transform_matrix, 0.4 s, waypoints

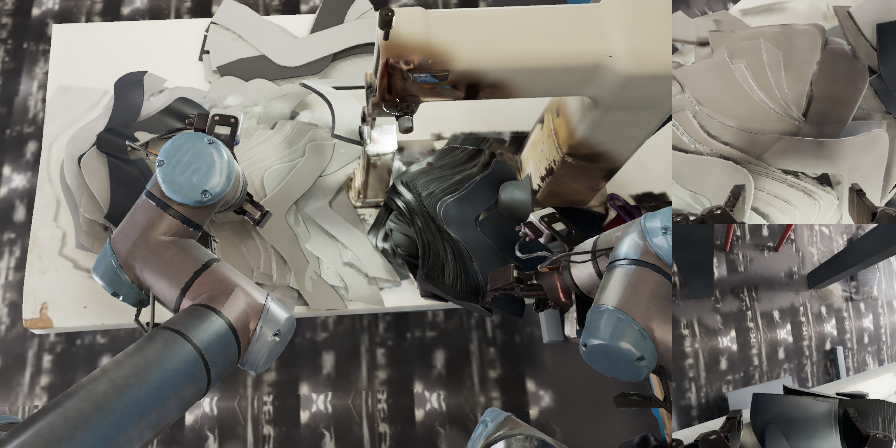R 318 -246 65, 5 35 -93, 16 92 36, 79. L 481 171 129, 34 3 -94, 59 78 23, 81. Camera 77 29 1011, 37 -2 -93, -4 -100 0
right matrix: -0.986 0.157 0.050 0.318 0.165 0.921 0.353 -0.246 0.010 0.357 -0.934 0.065; gripper: 0.079
left matrix: -0.735 0.587 0.339 0.481 0.631 0.775 0.027 0.171 -0.247 0.233 -0.940 0.129; gripper: 0.081

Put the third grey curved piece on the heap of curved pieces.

right matrix: -0.987 0.156 0.049 0.318 0.163 0.921 0.354 -0.246 0.010 0.357 -0.934 0.065
left matrix: -0.649 0.706 0.284 0.480 0.754 0.646 0.118 0.095 -0.100 0.290 -0.952 0.103
